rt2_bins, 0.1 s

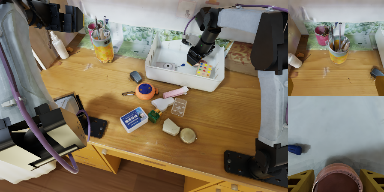R 432 -77 27, 13 12 -98, 82 -57 4, 48. L 190 360 302, 84 2 -55, 3 -100 0, 93. Camera -198 20 560, 56 13 -82, 25 -97 1

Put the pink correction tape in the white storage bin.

0 128 128 126 128 128 128 242 128 128 128 128 128 128 0
